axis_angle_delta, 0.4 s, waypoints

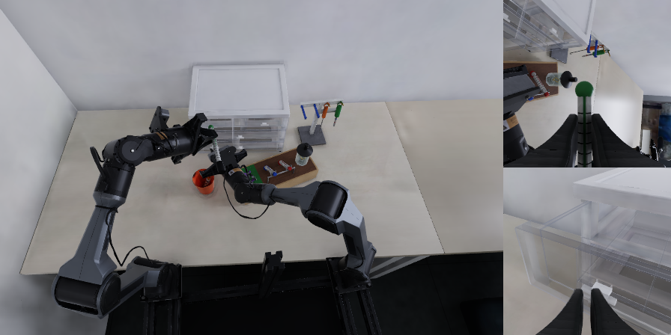R 370 121 184, 84 48 -27, 49 -87 -1, 5. L 270 107 408, 52 -69 -51, 15 -51 85, 10. Camera -159 30 990, 50 -3 -87, -5 -100 1

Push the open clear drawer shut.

right position: 5.7 -0.2 0.3; rotation: 0.05 -0.91 -0.40 1.2; gripper: 0.4
left position: 0.0 0.0 0.0; gripper: 0.3
